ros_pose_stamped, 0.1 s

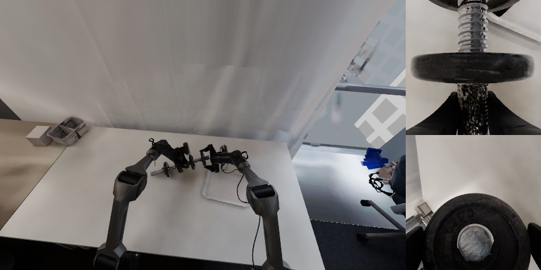R 525 -1 100, 32 75 -58, -57 -34 -75, 93. L 494 101 71, 13 -53 -84, -96 -29 3, 25. Camera -71 -23 942, 68 4 -73, 9 -100 2
right_pose: {position: {x: 0.5250, y: -0.0011, z: 0.1003}, orientation: {x: -0.817, y: 0.350, z: -0.001, w: 0.458}}
right_gripper: {position: 0.0933}
left_pose: {position: {x: 0.4936, y: 0.1013, z: 0.0711}, orientation: {x: 0.773, y: -0.567, z: 0.219, w: 0.181}}
left_gripper: {position: 0.0246}

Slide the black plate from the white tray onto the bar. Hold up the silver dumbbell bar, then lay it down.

right_pose: {position: {x: 0.5159, y: 0.0278, z: 0.0938}, orientation: {x: -0.817, y: 0.349, z: 0.003, w: 0.460}}
right_gripper: {position: 0.0517}
left_pose: {position: {x: 0.4936, y: 0.1015, z: 0.0714}, orientation: {x: 0.773, y: -0.567, z: 0.219, w: 0.182}}
left_gripper: {position: 0.0000}
